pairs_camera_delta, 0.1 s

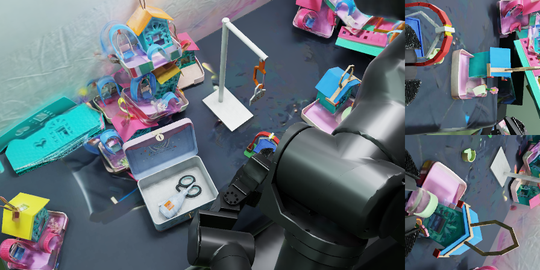R 459 -36 1134, -72 -24 65, 43 -89 15, 30. L 184 57 1109, 57 -43 70, 76 60 -26, 4. Camera 1084, 0 -46 -89

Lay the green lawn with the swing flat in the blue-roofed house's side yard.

R: position x=+1 y=+0 z=+0 grip=-1 | L: position x=+0 y=-5 z=-10 rotation rx=+0.0 ry=+0.0 rz=+0.0 grip=-4
